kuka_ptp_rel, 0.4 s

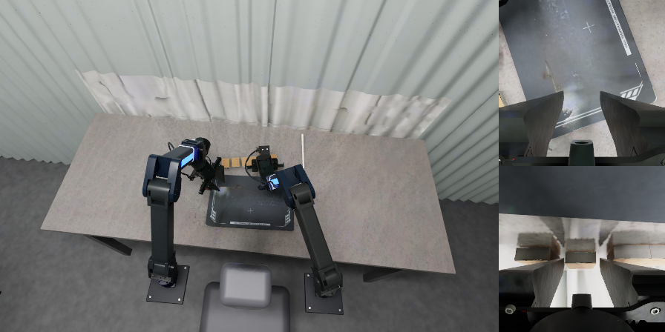R joints 25 155 90 28 14 10, 557 -42 17, 78 10 -62, -13 99 0, 44. L joints -6 126 84 -51 27 -76, 365 131 124, -15 -44 -89, -94 34 -1, 41. Camera -100 -21 1161, 48 3 -88, 6 -100 0

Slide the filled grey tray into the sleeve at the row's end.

R: PTP_REL {A1 0.13, A2 -0.13, A3 0.27, A4 -0.62, A5 0.35, A6 -0.10}
R: GRIP(35.4)
L: GRIP(41.0)
